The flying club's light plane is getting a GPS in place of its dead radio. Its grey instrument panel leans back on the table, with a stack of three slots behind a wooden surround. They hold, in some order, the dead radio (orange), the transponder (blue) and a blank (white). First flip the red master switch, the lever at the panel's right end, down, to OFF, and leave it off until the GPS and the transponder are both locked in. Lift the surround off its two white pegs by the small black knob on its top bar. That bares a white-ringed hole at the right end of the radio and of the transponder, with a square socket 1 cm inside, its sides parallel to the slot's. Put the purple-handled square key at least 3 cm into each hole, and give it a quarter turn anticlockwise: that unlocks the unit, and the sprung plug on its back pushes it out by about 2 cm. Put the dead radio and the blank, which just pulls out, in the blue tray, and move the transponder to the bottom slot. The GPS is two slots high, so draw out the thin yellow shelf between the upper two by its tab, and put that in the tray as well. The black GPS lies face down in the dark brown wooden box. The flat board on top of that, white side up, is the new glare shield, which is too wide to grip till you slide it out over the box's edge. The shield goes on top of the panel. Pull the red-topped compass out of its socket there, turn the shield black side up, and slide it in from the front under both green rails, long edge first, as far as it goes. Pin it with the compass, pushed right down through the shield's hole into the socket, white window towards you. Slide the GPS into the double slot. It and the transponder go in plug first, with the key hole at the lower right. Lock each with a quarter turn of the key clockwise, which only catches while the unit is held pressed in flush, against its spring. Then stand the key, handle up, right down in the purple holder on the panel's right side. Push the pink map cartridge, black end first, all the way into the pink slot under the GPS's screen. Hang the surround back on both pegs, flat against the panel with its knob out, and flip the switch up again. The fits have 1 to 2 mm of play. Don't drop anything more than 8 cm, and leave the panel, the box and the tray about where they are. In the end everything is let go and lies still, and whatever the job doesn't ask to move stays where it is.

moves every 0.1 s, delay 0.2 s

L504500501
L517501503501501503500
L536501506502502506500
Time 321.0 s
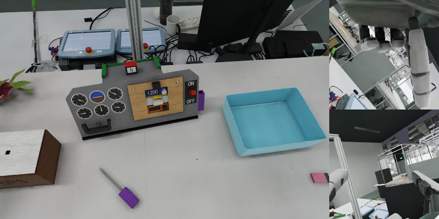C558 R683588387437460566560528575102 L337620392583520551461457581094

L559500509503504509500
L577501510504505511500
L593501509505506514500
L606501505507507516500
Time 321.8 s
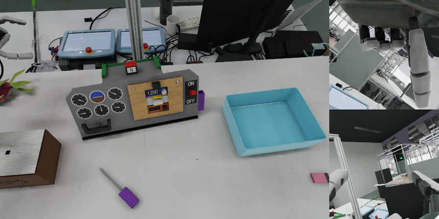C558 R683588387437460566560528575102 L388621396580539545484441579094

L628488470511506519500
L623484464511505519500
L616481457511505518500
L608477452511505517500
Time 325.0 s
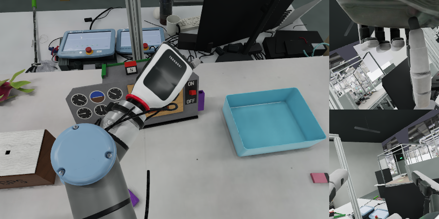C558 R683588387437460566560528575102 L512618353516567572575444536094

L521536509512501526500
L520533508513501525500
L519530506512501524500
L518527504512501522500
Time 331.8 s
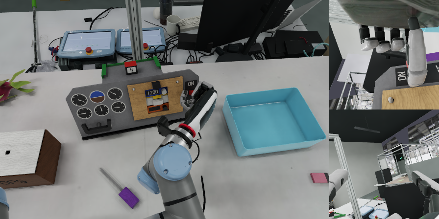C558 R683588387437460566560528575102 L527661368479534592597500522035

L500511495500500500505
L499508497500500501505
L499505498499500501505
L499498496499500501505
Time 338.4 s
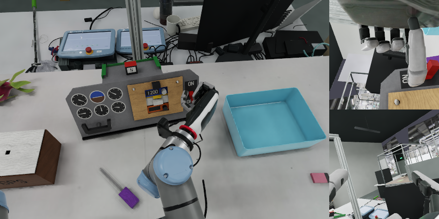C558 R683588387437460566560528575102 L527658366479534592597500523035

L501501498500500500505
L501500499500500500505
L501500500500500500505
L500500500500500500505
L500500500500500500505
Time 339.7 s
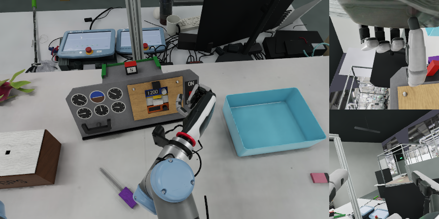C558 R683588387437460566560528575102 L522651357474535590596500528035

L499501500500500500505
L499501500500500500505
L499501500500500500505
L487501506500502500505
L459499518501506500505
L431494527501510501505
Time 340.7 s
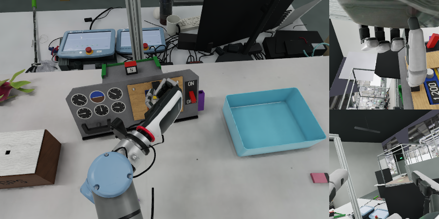C558 R683588387437460566560528575102 L496645358479534591597500523035

L500499501500500500505
L500500500500500500505
hold
hold
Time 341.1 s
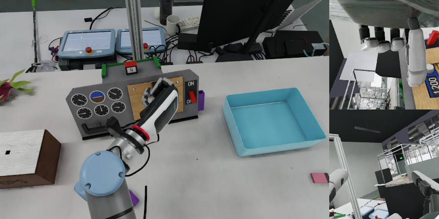C558 R683588387437460566560528575102 L495645359479534592597500522035

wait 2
L499502508
L496508523
L494510529
L496506520
L499501507
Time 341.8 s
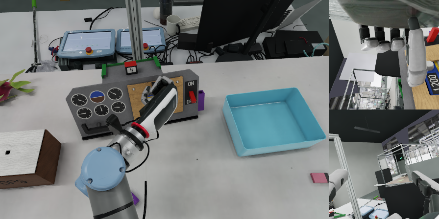C558 R683588387437460566560528575102 L495646361479534592597500522035

hold
hold
hold
L500499501500500500460
L500499501500500500460
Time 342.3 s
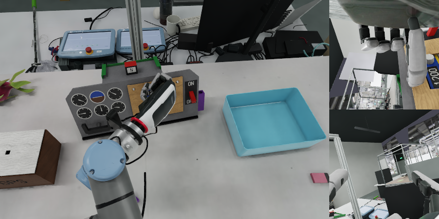C558 R683588387437460566560528575102 L493648366479534592597500522035

L500500500500500500479
L500500500500500500479
L500500500500500500479
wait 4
L500499496
L501497492
L502496489
L503497490
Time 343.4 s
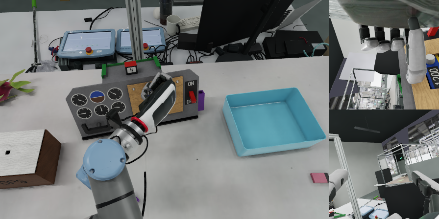C558 R683588387437460566560528575102 L494648366479534592598500522027

L502498491
L502499491
L501498491
L501499492
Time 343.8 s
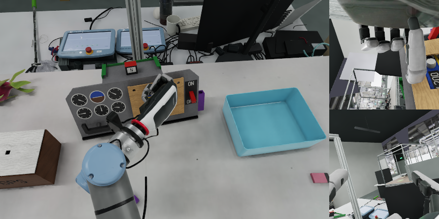C558 R683588387437460566560528575102 L494646363479534592597500522027

L501499493
L501500494
L501500495
L501495494
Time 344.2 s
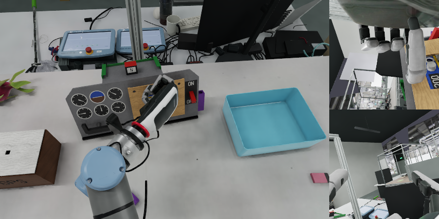C558 R683588387437460566560528575102 L495645361479534592597500522027

L501490493
L501488494
L502493496
L502497498
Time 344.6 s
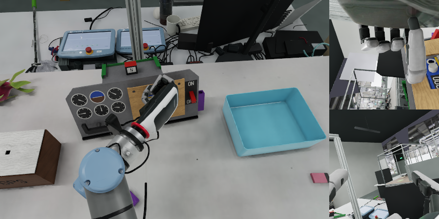C558 R683588387437460566560528575102 L495643360479534592597500522027

L502499498
L502499498
L502500498
hold
hold
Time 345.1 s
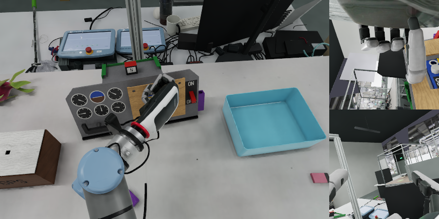C558 R683588387437460566560528575102 L495641359479534592597500522027

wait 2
L501500499498501499490
L505499497493503498490
L509499493486505497490
L509498488480506496490
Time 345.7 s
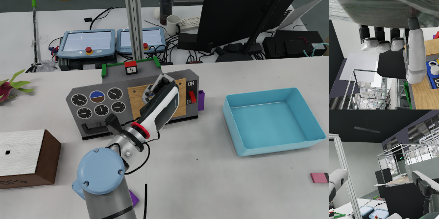C558 R683588387437460566560528575102 L496642358480535591598500521027

L506499480475505495490
L500498473473504494490
L496497470473502495490
L493497471477500496490
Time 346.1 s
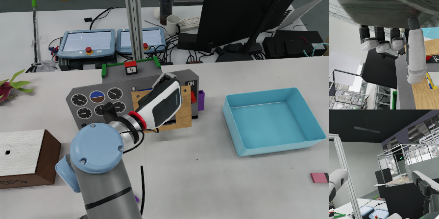C558 R683588387437460566560528575102 L499642353489558580599499515027

L494497480484499498490
L496498491493499498490
L498498499
hold
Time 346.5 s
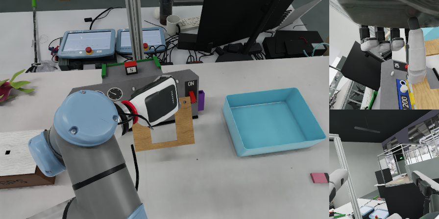C558 R683588387437460566560528575102 L497641343492578562599498515027

L498501501
L498502501
L498502501
L499501501
hold
L505513494496501500490
L518543476486504498490
L532581448472506497490
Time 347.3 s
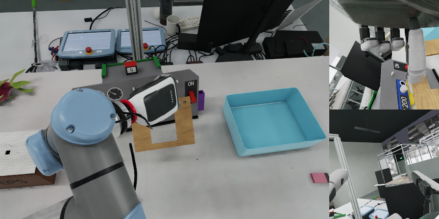C558 R683588387437460566560528575102 L497641343493578562599497515027

L538604422460507496490
L531605409456505498490
L521585414460503499490
L512554437472501500490
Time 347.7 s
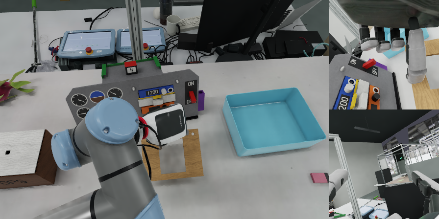C558 R683588387437460566560528575102 L507669324499595531600498510027

L506523469487500500490
L503504491497500499490
L503499498
L502499498
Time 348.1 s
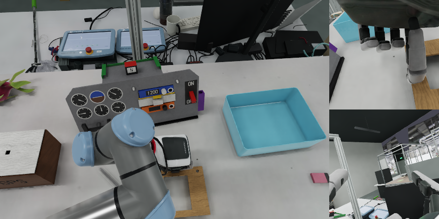C558 R683588387437460566560528575102 L510688305500600500600500509027

L501500498
L501500498
hold
hold
hold
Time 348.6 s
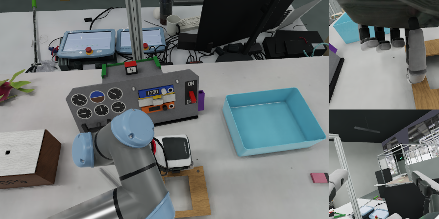C558 R683588387437460566560528575102 L511688305501600500600499509027

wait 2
R500500500500500500460 L500502500
R500500500500500500460 L499504500
R500500500500500500489 L499506500
R500500500500500500505 L499507501
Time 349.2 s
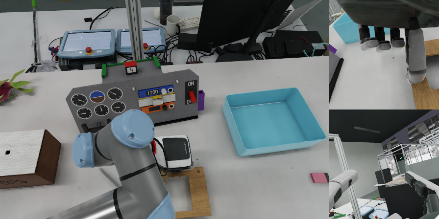C558 R683588387437460566560528575076 L511688304501600500600499509027

L499506501
L499505501
L499504500
L500504501
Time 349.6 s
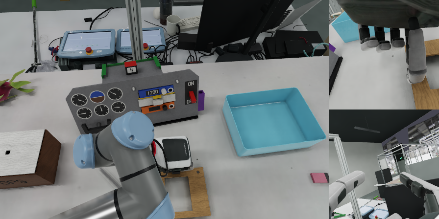C558 R683588387437460566560528575056 L511689304501600500600499509027

L499504501
L499504501
L500503501
L500504501
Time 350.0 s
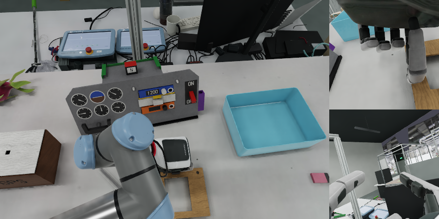C558 R683588387437460566560528575056 L511691304501600500600499509027

L499504501
L499504500
L499504500
L500504500
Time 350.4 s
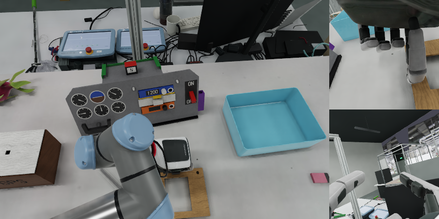C558 R683588387437460566560528575056 L511691305501600500600499509027

L500504501
L499503501
L499502501500500500525
L499501501500500500525
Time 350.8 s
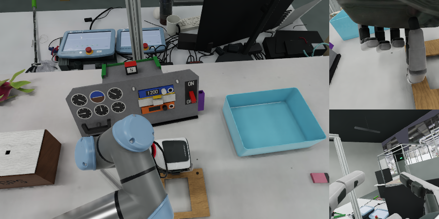C558 R683588387437460566560528575056 L511693304501600500600499509027

L500501501500500500522
L500501501500499500506
L499501501500499500505
L500500501500500500505
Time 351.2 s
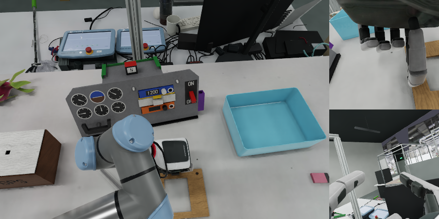C558 R683588387437460566560528575056 L511693304501600500600499508035

L500500499500500500505
L500500500500500500505
L501499501500500500505
L500500499500500500505
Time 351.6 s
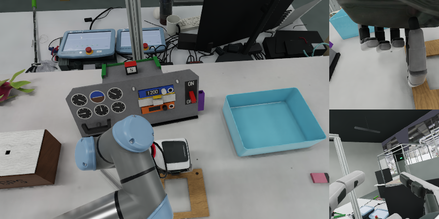C558 R683588387437460566560528575056 L510693305501600500600499509035

L500500500500500500505
L500499501500500500505
L500501499499500500505
L500500500500500500505
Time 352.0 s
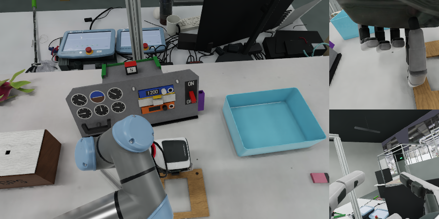C558 R683588387437460566560528575056 L511693305501600500600499509035

L501498502
L500499501
L500500500
hold
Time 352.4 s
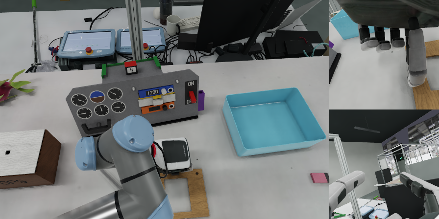C558 R683588387437460566560528575056 L511693305501600500600499509035

L503491512504501500500
L508468543515503500500
L514436579528505500500
L516410600537506501500
L513406595536505502500
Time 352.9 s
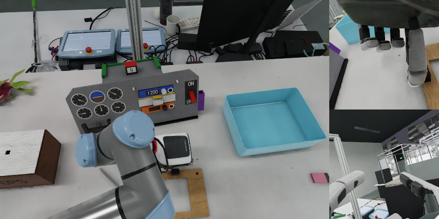C558 R683588387437460566560528575056 L512687313501599510600499507035

L508428567526503502500
L503463532513501501500
L501489508504500500500
hold
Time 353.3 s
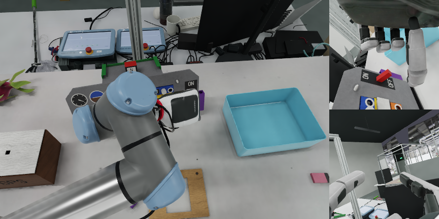C558 R683588387437460566560528575056 L516659343500588547600500501035

L500501499
L500502498
L500502498
L500502498
hold
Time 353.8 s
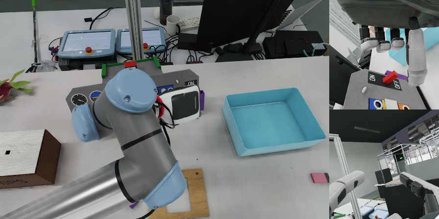C558 R683588387437460566560528575056 L516657344500587549600500501035

L503501505502500500500
L513502518510500500500
L524504535520499500500
L533503546529497500500
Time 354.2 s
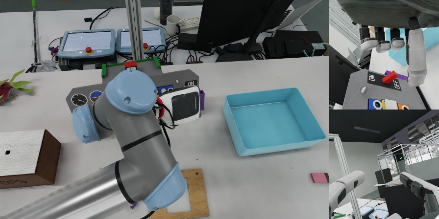C558 R683588387437460566560528575056 L516657344500587549600500501035

L532500548533494501500
L526498541534491502500
L516498529532489502500
L506500517527488503500
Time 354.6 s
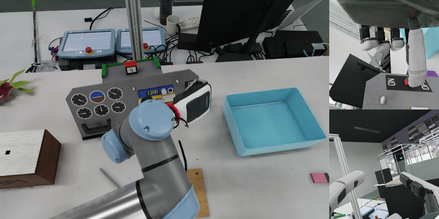C558 R683588387437460566560528575056 L526658360496564577600500505036

L499501508520488503500
L496503502511491503500
L500500500505496500500
L502499500
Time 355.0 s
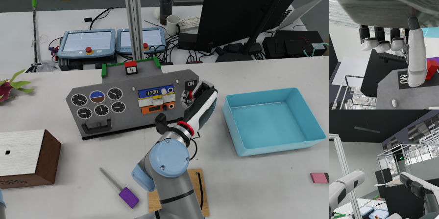C558 R683588387437460566560528575056 L528659366481537591598500520036

hold
hold
hold
L500500500500500501460
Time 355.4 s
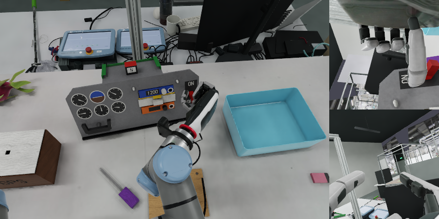C558 R683588387437460566560528575056 L528659366480534592598499522036

L500500500500500500460
L500500500500500500487
hold
hold
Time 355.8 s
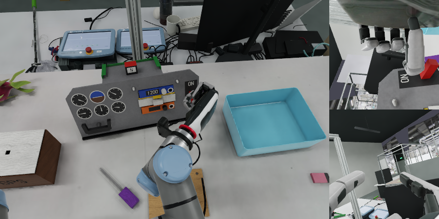C558 R683588387437460566560528575056 L528659366480534592598500522000

hold
L500502500
L500505501
L500507501
L500506501
L500504500
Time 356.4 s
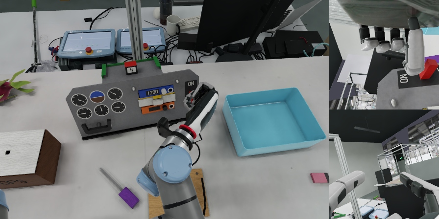C558 R683588387437460566560528575056 L528660367480534592598500522000

L500504500
L500505500
L500506500
L500505500
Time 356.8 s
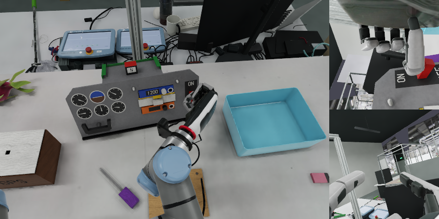C558 R683588387437460566560528575056 L528661367480534592598500522000

L500504500
L500503499
L501503499
L501503499
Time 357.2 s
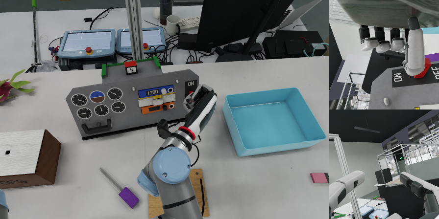C558 R683588387437460566560528575056 L528663367480534592598500522000

L500504499
L501502499
L501503498
L500504499
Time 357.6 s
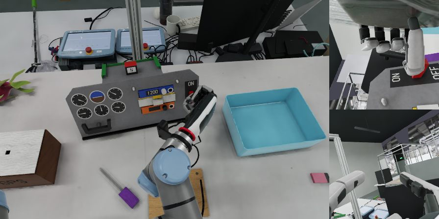C558 R683588387437460566560528575056 L528664367480534592598500522000

L500504498
L500504499
L500504498
L499504499
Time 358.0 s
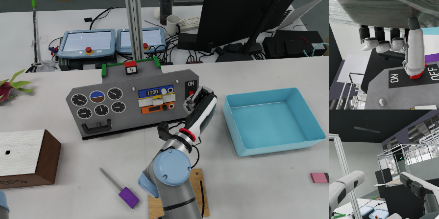C558 R683588387437460566560528575056 L528665366480534592598500522000

L499502499
L499502500
L499502500
L499502500
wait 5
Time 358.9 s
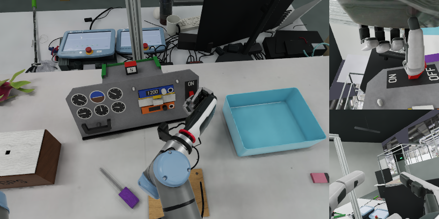C558 R683588387437460566560528575057 L528666366480534592598499522000

L500501499
L500502499
L500502499
L500502499
L500502499
L500502499
L500502499
L500502499
L500502499
L500502499
L500502499
L500502499
L500502499
L500502499
L500502499
L500502499500501503500
L500500497502505508500
L499498493505510516500
L499496489508516523500
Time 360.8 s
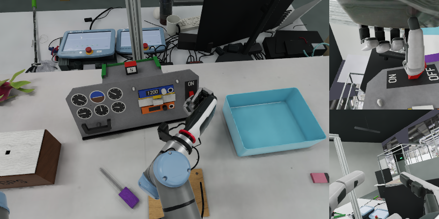C558 R683588387437460566560528575057 L528666366480533592598501521000

L498494485510520527500
L499492481512523529500
L499490475513525529500
L499490471514526527500
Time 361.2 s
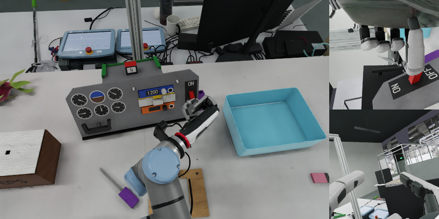C558 R683588387437460566560528575057 L528665361492520598596528503000

L498491468513526524500
L497493468511523519500
L497493473508518514500
L498495482505511508500
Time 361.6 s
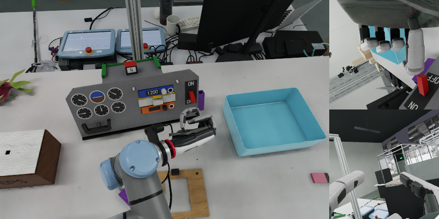C558 R683588387437460566560528575057 L528663351516507598581556483000

L499495493503505504500
L500496499
L501496501
L501496501
